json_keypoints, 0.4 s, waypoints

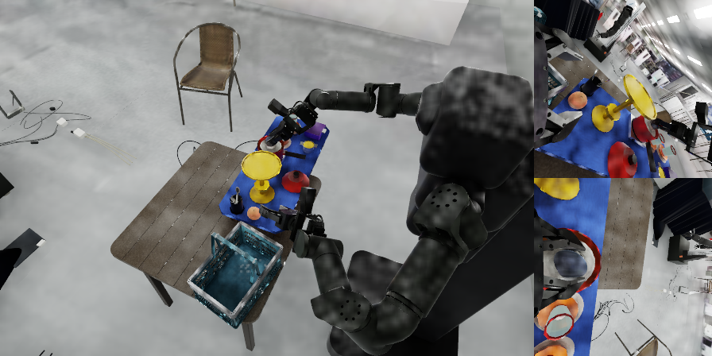R 629 -218 247, 66 8 -74, 12 -99 1, 45. L 480 140 273, 84 -42 -36, -55 -64 -54, 82. Camera 228 750 1192, 26 -60 -75, -92 -39 0
{"right": {"points": [549.6, -227.0, 336.1, 625.4, -185.8, 246.7, 633.3, -250.2, 247.2]}, "left": {"points": [379.5, 190.1, 315.8, 452.0, 107.3, 245.8, 507.8, 173.0, 300.5]}}

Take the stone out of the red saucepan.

{"right": {"points": [549.7, -225.6, 336.1, 628.3, -206.4, 246.9, 630.8, -226.3, 247.0]}, "left": {"points": [351.1, 211.4, 320.9, 428.7, 125.3, 261.0, 476.3, 177.6, 335.1]}}
